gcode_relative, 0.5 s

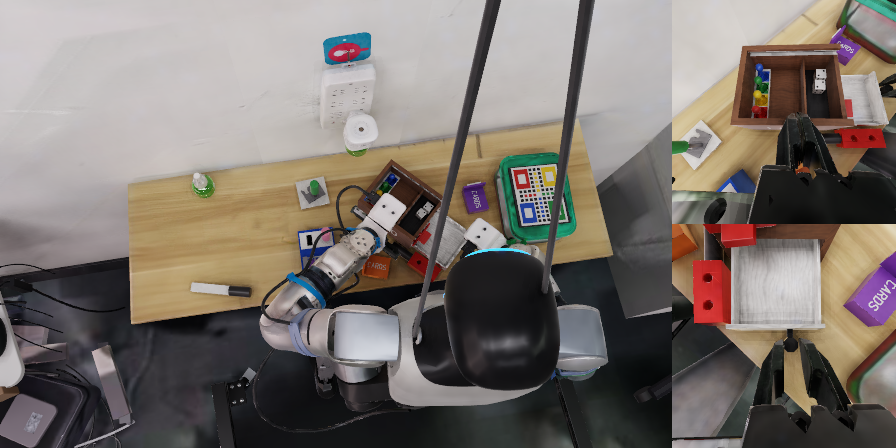R 205 -101 26, 32 41 -85, 79 -62 0, 14. L 255 70 86, 56 -46 -68, -63 -78 0, 0. Camera -71 178 1220, 27 0 -96, 0 -100 0

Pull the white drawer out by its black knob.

T1 G91 G1 X-10.3 Y-13.3 Z0.0 A0.0 B0.0 C0.0 S0.0
